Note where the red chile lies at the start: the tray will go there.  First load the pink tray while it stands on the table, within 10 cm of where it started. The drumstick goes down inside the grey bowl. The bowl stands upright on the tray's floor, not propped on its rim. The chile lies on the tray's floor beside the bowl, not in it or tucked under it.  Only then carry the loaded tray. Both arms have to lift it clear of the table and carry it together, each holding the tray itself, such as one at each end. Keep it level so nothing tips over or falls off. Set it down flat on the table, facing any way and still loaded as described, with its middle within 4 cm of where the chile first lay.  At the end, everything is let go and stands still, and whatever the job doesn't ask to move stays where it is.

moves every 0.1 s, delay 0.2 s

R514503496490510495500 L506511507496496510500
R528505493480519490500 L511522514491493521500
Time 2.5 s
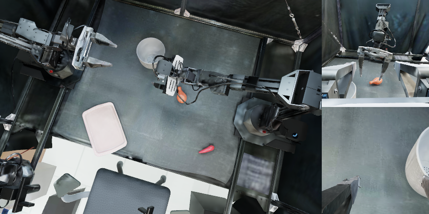C579 R497707326426561528525486596066 L463672331597502477523505597066

R536505490474527487500 L512530520486488530500
R536502490472530487500 L510534524484485534500
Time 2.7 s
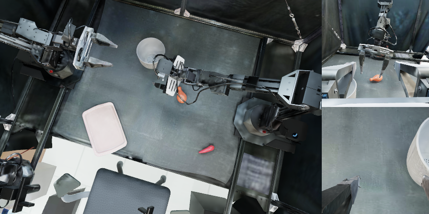C579 R502711325434570528535496593066 L465677333597512481518512598066

R534504490473533486500 L502536527482480537500
R534507492474535484500 L496536529481477539500
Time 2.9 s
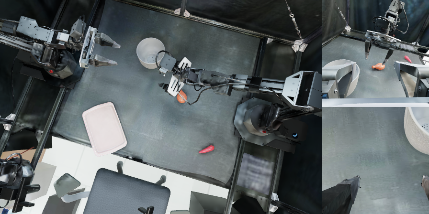C579 R509713323447581526552508585066 L466684337594531487505525597066

R531510494476536482500 L486532530482474540500
R530515496476536480500 L478529530482471541500
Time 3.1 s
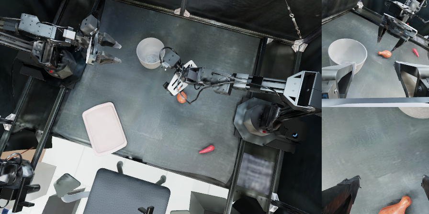C579 R517716320464591519575516565066 L465693343582557496478539590066

R522520498479535478500 L470522526482469540500
R516524499480535476500 L466515523483468538500
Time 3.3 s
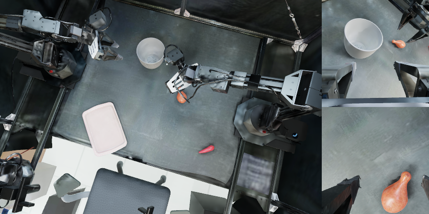C579 R523720319480597511589513544066 L460699348565576502451540578066

R507514500488522484500 L463506519485468536500
R501503502495509493500 L462500515487469534500
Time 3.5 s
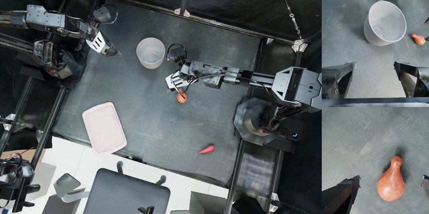C579 R525724318492600504596506528066 L455702351549587503433535566066

R497496502 L465494511490472530500
R496495503 L468490508492475527500
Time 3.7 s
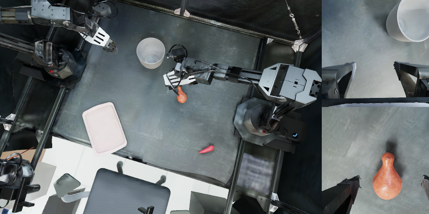C579 R526726318499600499598501521066 L448704354528596503415524547066

R497495503 L481490505496485516500
R497495504 L492492502499494507500
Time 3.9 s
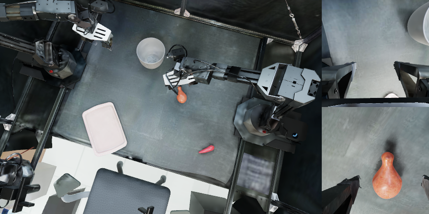C579 R526726318500600499598501521066 L442703355511599501406510532066

R496495503 L500495501
R497495504 L501495501
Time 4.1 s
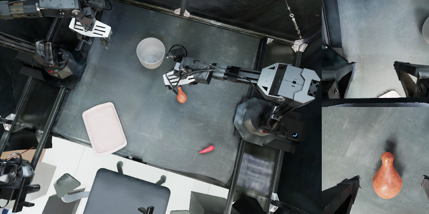C579 R526726318500600499598501521066 L439702356505600499404505526066

R497495504 L502495501
R497495504 L502496501
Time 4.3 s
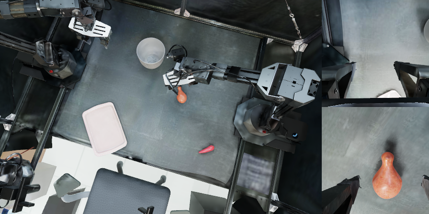C579 R526726318500600499598501521066 L439702356504600499404504526066

R497495503 L502496501
R497495504 L503495501
R497495503 L502496501
R498496503 L502496501
R498496502 L502496501
R498496502 L502495501
R498496502 L502496501
R498496502 L502496501
R498496503 L502496501
R498496503 L502496501
R498496503 L502496501
R498496502 L502496501
R498496502 L502496500
R498497502 L502496500
R499497502 L502496501
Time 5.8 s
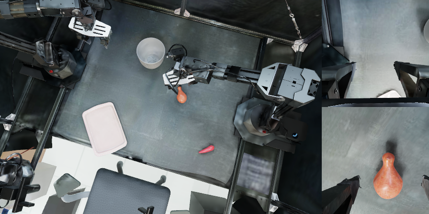C579 R526726318499600499598501520066 L439702356504600499403504526066

R498497502 L502496500
R499497501 L501497501
R499497501 L501497501
R499497502 L501497501
R499497501 L502497500
R499498502 L501498500
R498497502 L501498500
R499497501 L501498500
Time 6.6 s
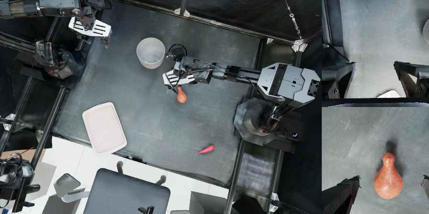C579 R526726319499600499598501520066 L440702356504600500403504526066

R499498502 L501498500
R499498502 L501498501
R499498502 L501498500
R499497501 L501498500
R499498501 L501498500
R499497502 L501498500
R499498501 L501498500
R503520499500499500485 L501498500
R507543496500497498485 L501498500
R508546497500498498483
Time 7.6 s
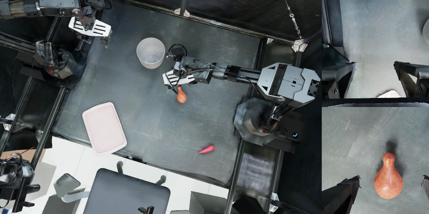C579 R525727319498600500598502520060 L440702356504600500403504526066

R507538497500498498491
R505521497500499499460
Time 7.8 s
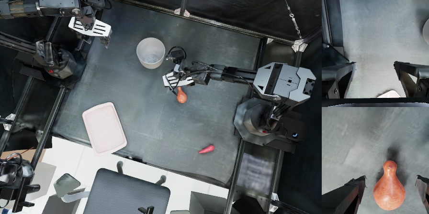C579 R526737318499600500598501521046 L440702356504600500403504526066

R504511498500499499460
R504505498500499499471
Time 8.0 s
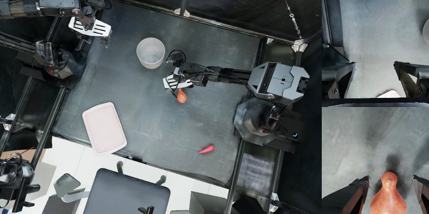C579 R526740318499600500598501521021 L440702356504600500403504526066

R504504498500499499489
R501478499500499500490
